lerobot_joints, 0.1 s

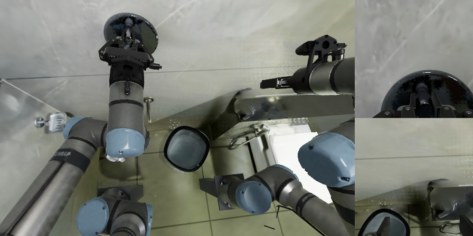R joints -72 -54 -112 -77 80 16, 379 -365 1028, 48 -2 -88, -2 -100 1, 88. L joints -104 -76 -127 23 104 15, 486 109 1146, 100 0 1, 0 -96 -26, 24. Camera 121 26 1457, 34 -9 -94, -9 -99 6
{"right_j1.pos": -72.0, "right_j2.pos": -53.8, "right_j3.pos": -112.3, "right_j4.pos": -76.9, "right_j5.pos": 80.5, "right_j6.pos": 16.1, "right_grip.pos": 100, "left_j1.pos": -104.2, "left_j2.pos": -75.9, "left_j3.pos": -126.8, "left_j4.pos": 23.4, "left_j5.pos": 104.1, "left_j6.pos": 15.4, "left_grip.pos": 27}

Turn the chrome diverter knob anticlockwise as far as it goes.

{"right_j1.pos": -72.0, "right_j2.pos": -53.8, "right_j3.pos": -112.3, "right_j4.pos": -76.9, "right_j5.pos": 80.5, "right_j6.pos": 16.1, "right_grip.pos": 100, "left_j1.pos": -104.3, "left_j2.pos": -75.7, "left_j3.pos": -126.8, "left_j4.pos": 22.8, "left_j5.pos": 104.0, "left_j6.pos": -19.5, "left_grip.pos": 0}
